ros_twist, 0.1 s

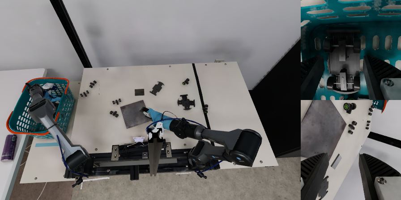R 214 -36 258, 58 65 -49, 18 48 86, 48. L 447 604 21, 21 9 -97, -10 -99 -11, 58. Camera -172 -49 1061, 50 -2 -86, -5 -100 -1

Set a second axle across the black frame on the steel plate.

right_twist: {linear: {x: 0.000, y: 0.000, z: 0.000}, angular: {x: 0.00, y: 0.00, z: 0.00}}
right_gripper: {position: 0.048}
left_twist: {linear: {x: -0.039, y: -0.014, z: 0.125}, angular: {x: 0.00, y: 0.00, z: 0.00}}
left_gripper: {position: 0.057}
